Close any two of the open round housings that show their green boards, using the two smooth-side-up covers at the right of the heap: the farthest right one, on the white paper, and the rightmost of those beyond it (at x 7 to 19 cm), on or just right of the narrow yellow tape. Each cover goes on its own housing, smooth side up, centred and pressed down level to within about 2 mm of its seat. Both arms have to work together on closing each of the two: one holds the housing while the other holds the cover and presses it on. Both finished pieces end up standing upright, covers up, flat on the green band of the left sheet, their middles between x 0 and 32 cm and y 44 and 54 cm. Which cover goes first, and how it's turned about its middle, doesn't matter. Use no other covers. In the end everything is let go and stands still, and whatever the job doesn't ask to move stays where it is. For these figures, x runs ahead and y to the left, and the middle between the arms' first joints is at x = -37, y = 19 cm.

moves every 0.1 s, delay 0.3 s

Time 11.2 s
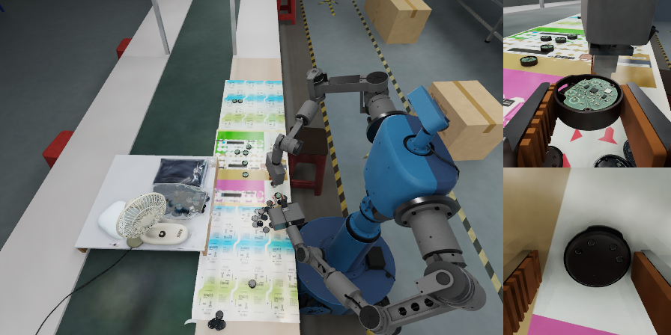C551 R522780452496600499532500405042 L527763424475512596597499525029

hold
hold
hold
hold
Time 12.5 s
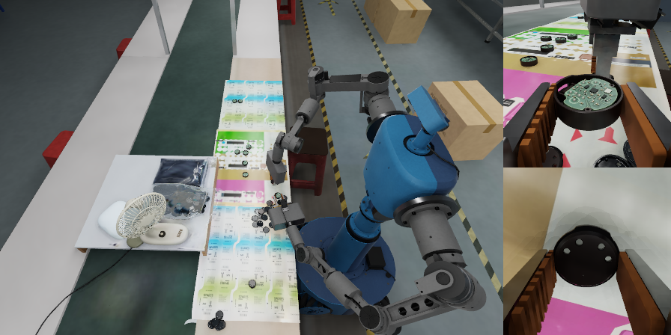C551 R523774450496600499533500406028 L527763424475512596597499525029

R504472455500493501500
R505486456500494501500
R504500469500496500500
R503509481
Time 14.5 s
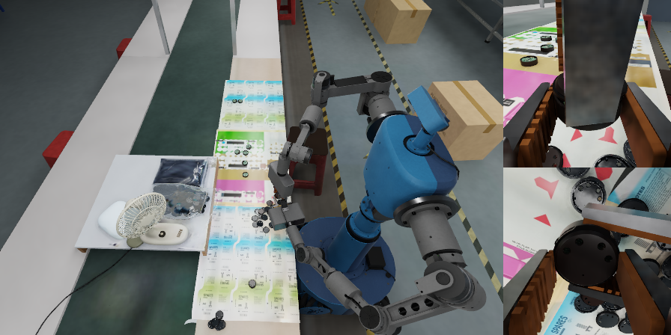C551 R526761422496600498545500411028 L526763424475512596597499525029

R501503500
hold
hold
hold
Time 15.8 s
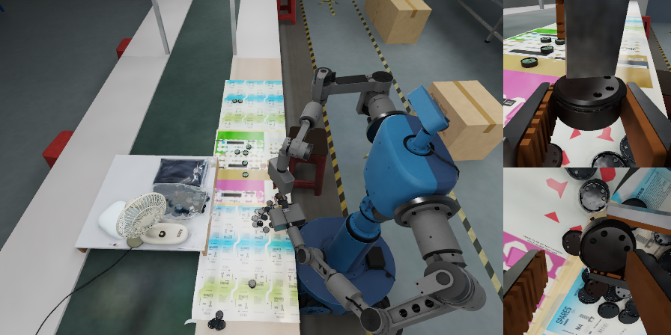C551 R525757426496600498546500411036 L527762420475511596597499525029

R454519545499507504500 L492504433498496500490
R456519542499507504500 L493504433498496500490
R458518540498506504500 L493504433497496499490
R466520532498504502500 L493503433497497499490
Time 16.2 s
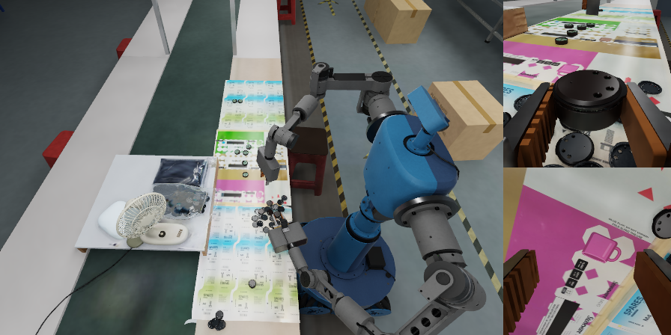C551 R509760444491600496541500409045 L524763396470515594595499530029

R475522525499503501500 L494503433497497500490
R483519515 L494503433497496500490
R489517510 L493503433498496499490
R495509503 L494503438498496499490
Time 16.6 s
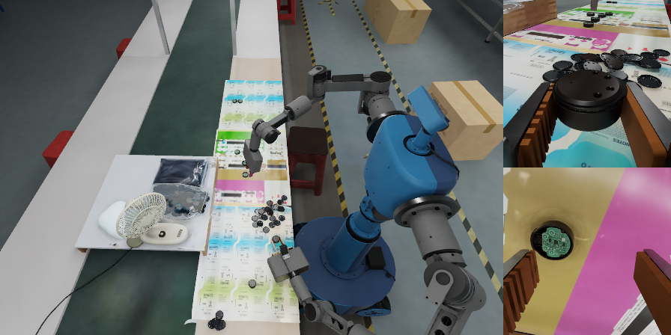C551 R492768461486599495533500406045 L521765368466518592594499535029

R499503500 L495503443498497500490
L496509456498498500490
L497515466
L498518476
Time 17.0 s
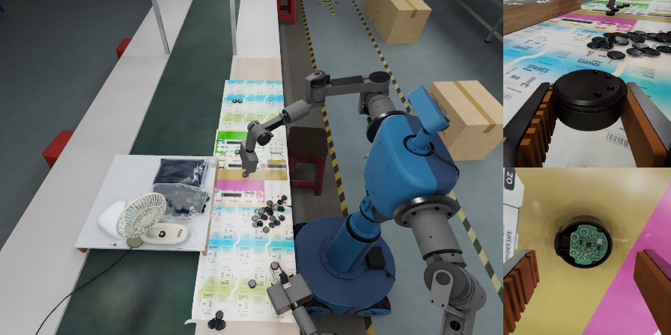C551 R488774464486599495532500405045 L519765342461520590592499540029

L498521482
L500516492
L501511499
L500507500
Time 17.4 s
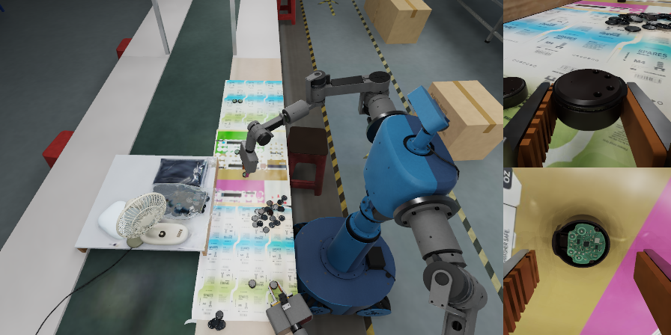C551 R488774464486599495532500405045 L518771328460522589591499541029

L499505500
L500504500
L500504500
L500503500
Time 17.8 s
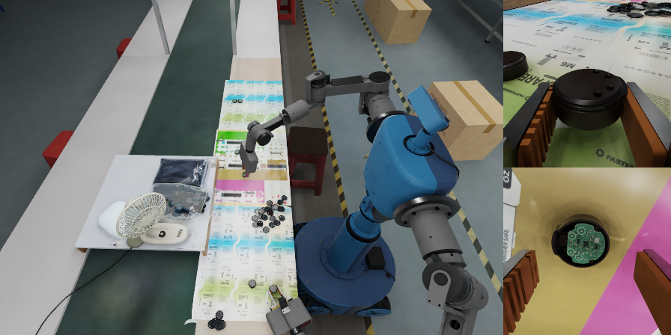C551 R488774464486599495532500405045 L518776326460522589591499541029

hold
hold
hold
R501504501
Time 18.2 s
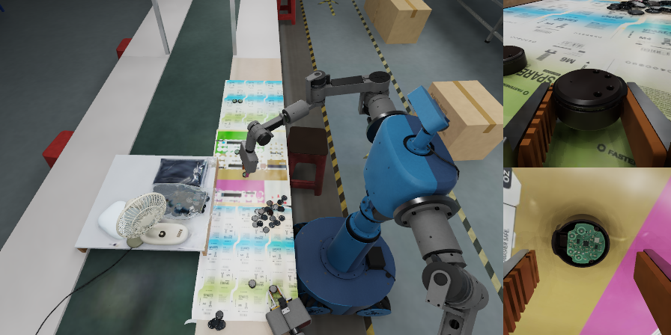C551 R488774464486599495532500405045 L518777326460522589591499541029

R502509502
R502511502
R501511501
R500507500
R500503500
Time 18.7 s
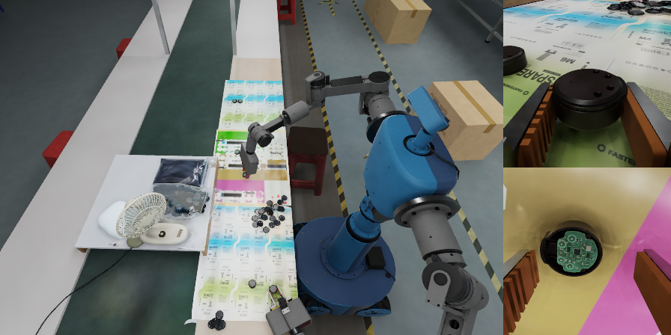C551 R489776463486599494533499406045 L518777326460522589591499541029

R500501500501500500479 L500500500500500500515
R500501500501500500479 L500500500500500500515
R501500500500500500492 L500500500500500500506
R500500500500500500495
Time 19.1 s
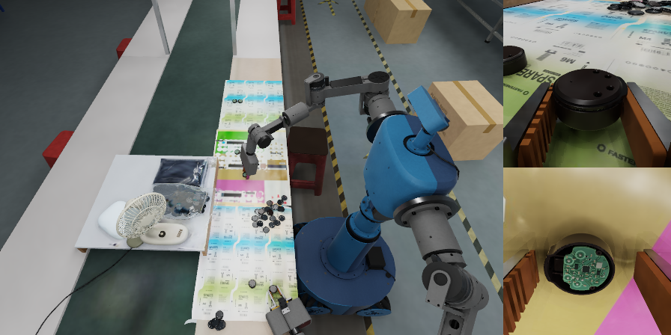C551 R489779464486599494532499405038 L518777327460522589591499541033

R500501500500500500495
R500500500500500500495
R500500501500500500505
hold
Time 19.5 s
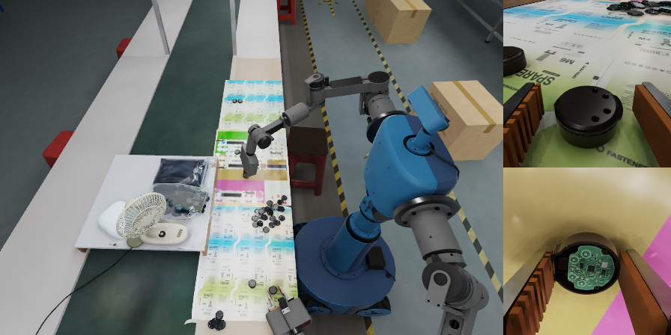C551 R489779464486599495533500405029 L518777327460522589591499541043

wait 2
R501485498 L500484501
R502469497 L500469501
R515472478500501500500 L504469520501501501500
R528481459 L509475540502502501500
